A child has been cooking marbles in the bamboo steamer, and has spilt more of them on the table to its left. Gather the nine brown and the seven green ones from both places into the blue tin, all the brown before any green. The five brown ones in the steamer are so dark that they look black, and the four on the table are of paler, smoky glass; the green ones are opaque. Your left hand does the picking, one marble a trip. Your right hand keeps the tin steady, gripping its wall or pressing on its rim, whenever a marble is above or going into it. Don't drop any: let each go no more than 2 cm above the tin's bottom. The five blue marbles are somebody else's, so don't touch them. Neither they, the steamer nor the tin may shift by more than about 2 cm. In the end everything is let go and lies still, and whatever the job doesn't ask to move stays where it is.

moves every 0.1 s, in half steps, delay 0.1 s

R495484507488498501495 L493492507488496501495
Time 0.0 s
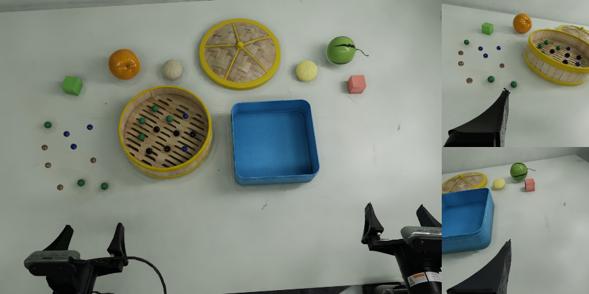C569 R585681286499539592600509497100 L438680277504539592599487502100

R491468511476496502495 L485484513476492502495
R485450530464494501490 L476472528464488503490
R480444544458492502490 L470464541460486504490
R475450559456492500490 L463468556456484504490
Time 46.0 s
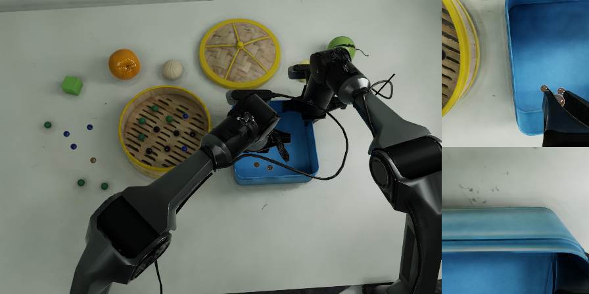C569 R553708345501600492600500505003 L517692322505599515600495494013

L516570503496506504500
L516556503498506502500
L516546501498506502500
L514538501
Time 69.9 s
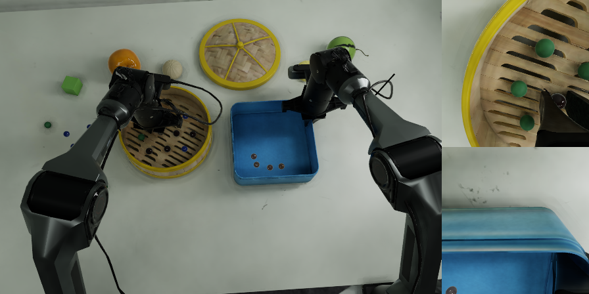C569 R553708345501600492600500505003 L461704338501600503598500479018

L500500500500500500492
L500500500500500500493
L500500500500500500495
L500500500500500500505
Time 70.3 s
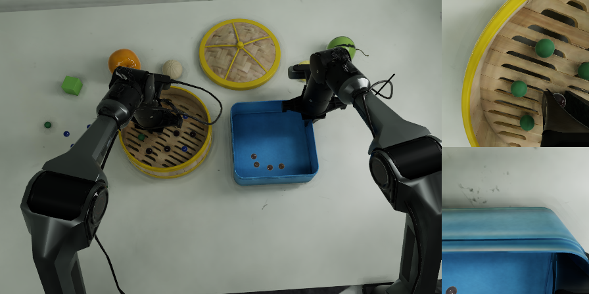C569 R553708345501600492600500505003 L461704338501600503598500479015

L500480500
L500462500502500500500
L500424502506500499500
L500390502510500499500
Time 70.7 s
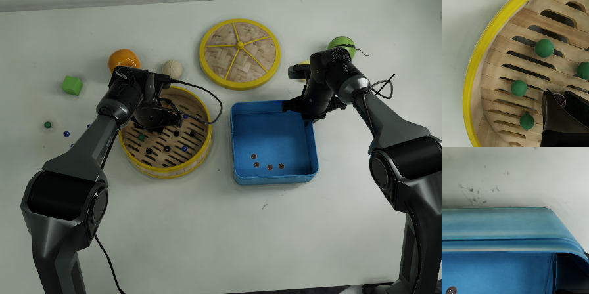C569 R553708345501600492600500505003 L461703338501600503598500479015

L500404502510500499500
L500438500506500499500
L500470498
L500482498
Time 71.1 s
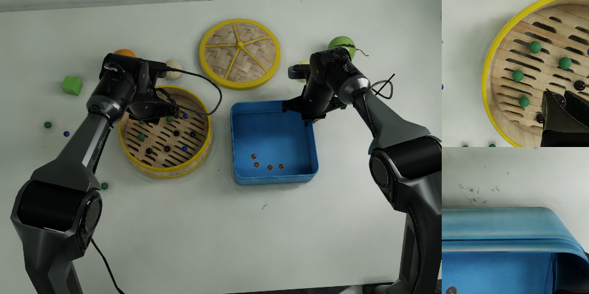C569 R553708345501600492600500505003 L460692339501600507598500479015

L500482500
L500482500
L500484500
L500488500
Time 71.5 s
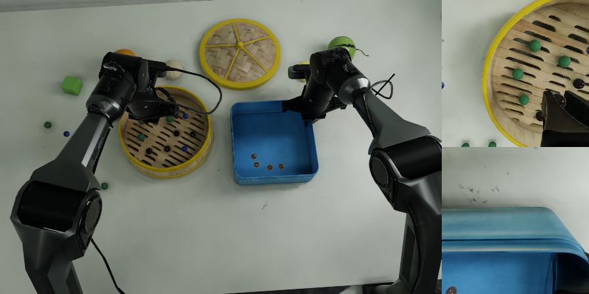C569 R553708345501600492600500505003 L460691338501600506598500479015

L500492500
hold
hold
hold
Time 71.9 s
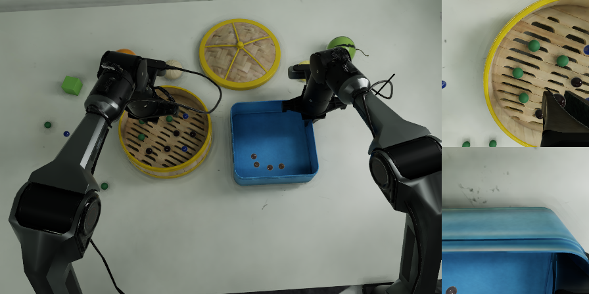C569 R553708345501600492600500505003 L460690338501600507598500479015

hold
L524494494502500498500
L547488488
L573490481504500498500
L586494476
L584496478502496500500
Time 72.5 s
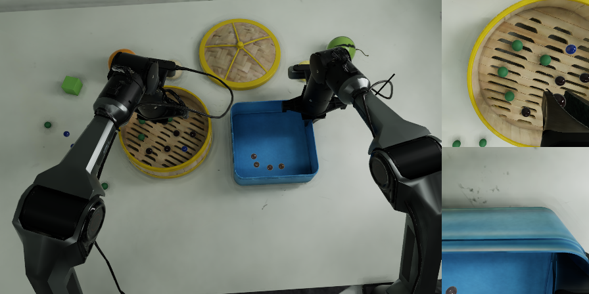C569 R553708345501600492600500505003 L468688337502600508598500479015

L584500476502496500500
L584500478504494498500
L582502478504494498500
L584504478504494498500
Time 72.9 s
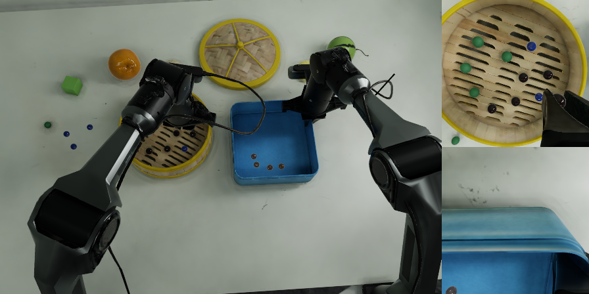C569 R553708345501600492600500505003 L481687333502599510598500480015

L587506480504494498500
L585510480504494498500
L586514478504494498500
L586516478504492498500
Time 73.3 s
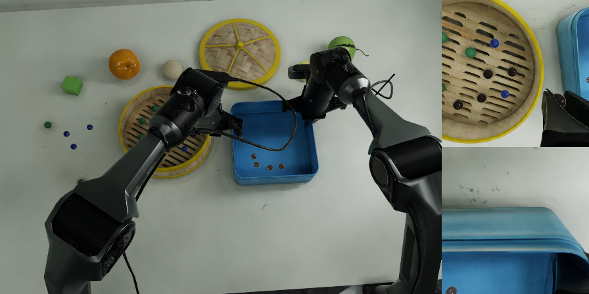C569 R553708345501600492600500505003 L493685330503599513598499483015

L585516480504492498500
L585520482504494498500
L587526480504494498500
L582532478502494498500
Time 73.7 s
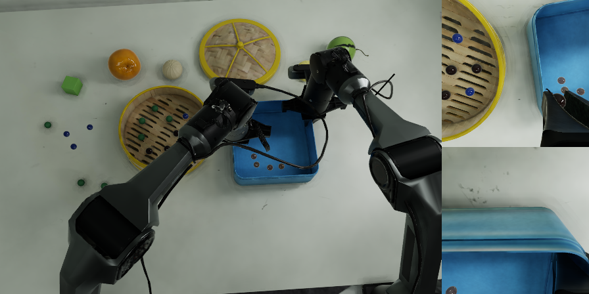C569 R553708345501600492600500505003 L507686326505599516599498486015

L576542479500494500500
L573552481500494500500
L563566484
L553572485496496502500
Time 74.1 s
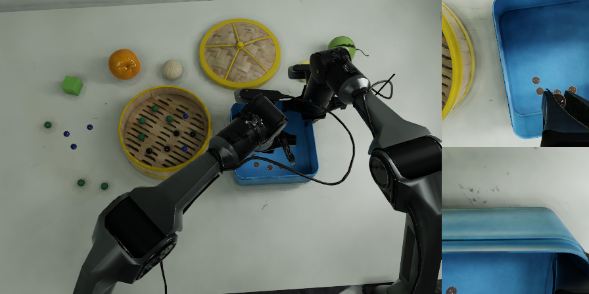C569 R553708345501600492600500505003 L520690323505598518599497489015

L537560493
L526554498498498502500
L520550500498498502500
L518550500
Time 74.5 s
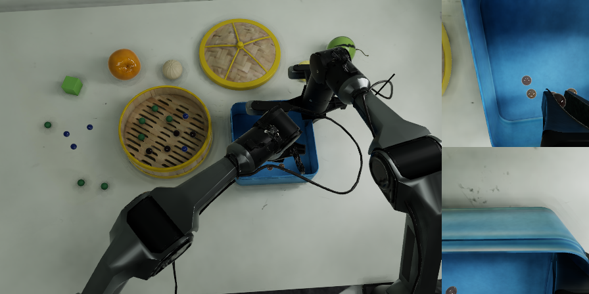C569 R553708345501600492600500505003 L525699320502599515600499491015

L518548498498500502500
L514538499
L512534501
L510530501500500502500
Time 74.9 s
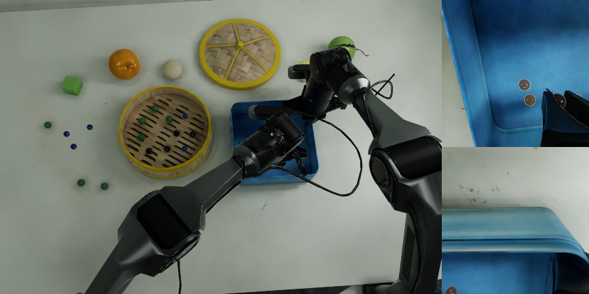C569 R553708345501600492600500505003 L527705320501599514600501491015

L510530501
L508532499
L508532499498500502500
L508530499
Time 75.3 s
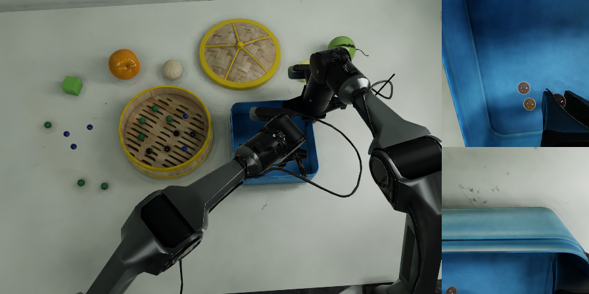C569 R553708345501600492600500505003 L527707320500599514600501492015

L506526497498500500514
L504520496498500500507
L504516498
L504516496
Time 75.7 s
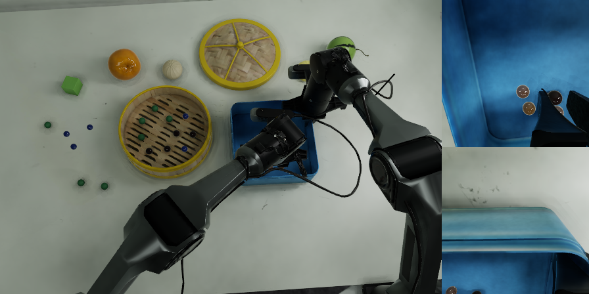C569 R553708345501600492600500505003 L528708320500599514600502492024

L504516498
L504514498
L504512498
L504506498
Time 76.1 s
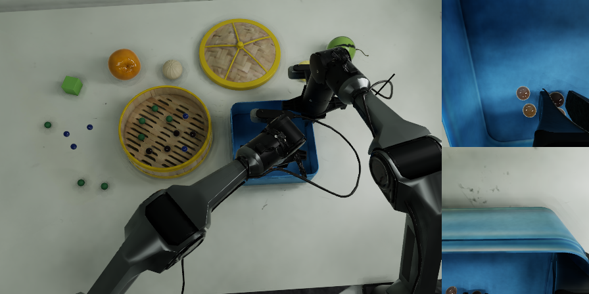C569 R553708345501600492600500505003 L528710320499599514600502491022

L502502498
hold
hold
hold
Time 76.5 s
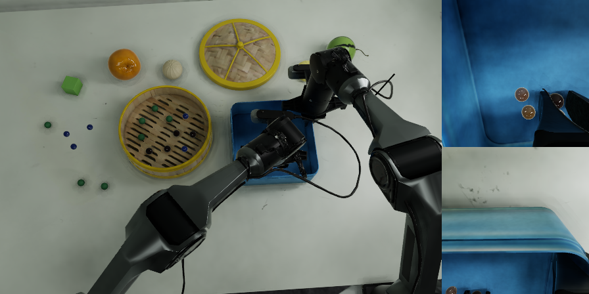C569 R553708345501600492600500505003 L528710320499599514600502491022

hold
L498478498502502498500
L498456498506502495500
L492428501507502493500
L486408505509504491500
L472406507505506491500
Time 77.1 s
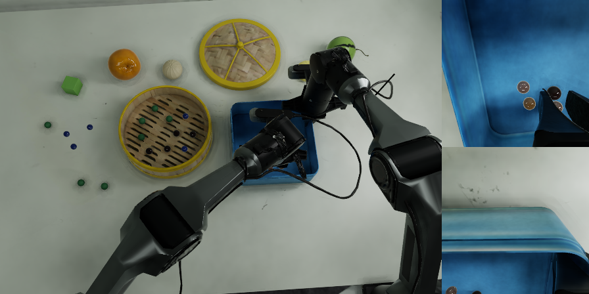C569 R553708345501600492600500505003 L527705320501599515600500491022

L454412506504508496500
L432428508500508500506
L418442507496508502506
L408462506492510505500
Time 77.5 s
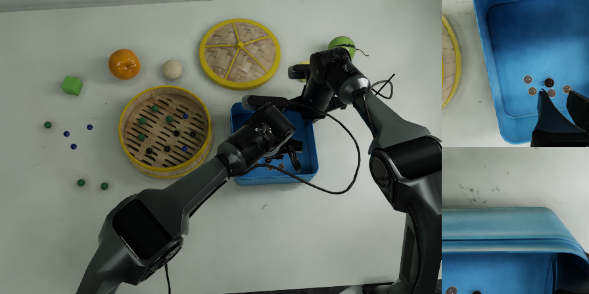C569 R553708345501600492600500505003 L524693321506598519599496488024

L404474505490512505500
L404482505491512507500
L404486505491512507500
L404490505490512505500
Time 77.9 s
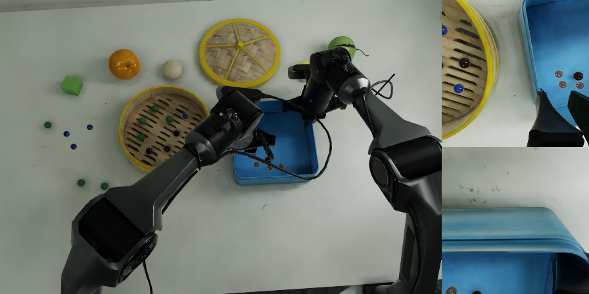C569 R553708345501600492600500505003 L508689323504599514598498482027

L404492503490512505500
L404494503490512505500
L404494503490512505500
L406496503490512503500
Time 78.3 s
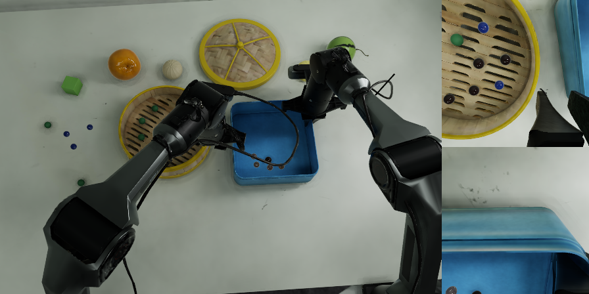C569 R553708345501600492600500505003 L495689324502600509597500478027

L406500503490510503500
L410504502490510503500
L420506499492508503500
L436502498492506503500
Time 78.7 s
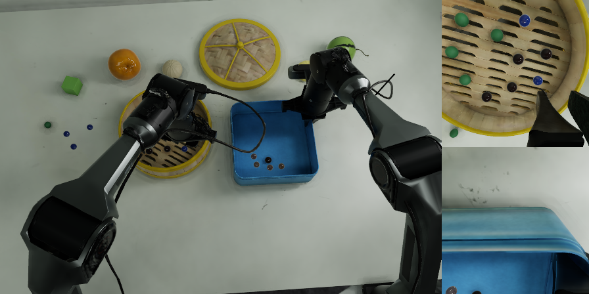C569 R553708345501600492600500505003 L478690325501600504596500472027

L452506498494504503500
L464510499494504501500
L470514497494504501500
L474514496494504501500
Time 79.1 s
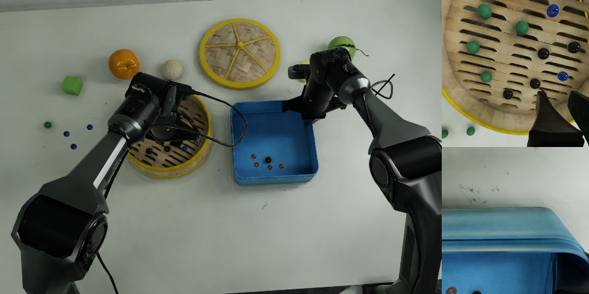C569 R553708345501600492600500505003 L471692325499600501596501470028

L478516496
L482514498
L488516499
L492518501
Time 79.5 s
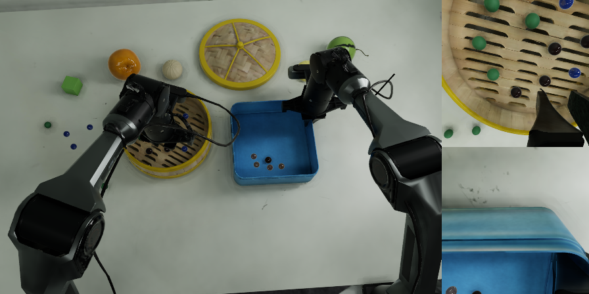C569 R553708345501600492600500505003 L468694325499600499595501469028

L494522501
L494518501
L494512501
L494506501
